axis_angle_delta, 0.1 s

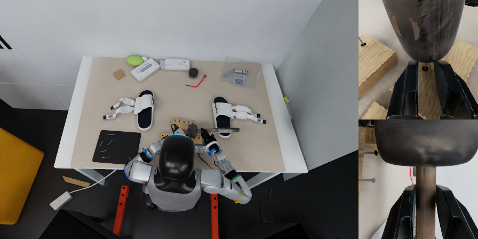R 287 -110 92, 84 52 -13, 12 6 99, 20. L 266 -41 42, 52 -76 -39, -82 -57 1, 16. Camera -175 -16 1037, 48 3 -88, 10 -99 2

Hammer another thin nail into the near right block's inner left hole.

right position: -0.1 0.1 0.0; rotation: -0.50 0.06 0.86 0.5; gripper: 0.0
left position: -0.3 0.8 0.1; rotation: 0.79 0.05 -0.61 2.8; gripper: 1.6
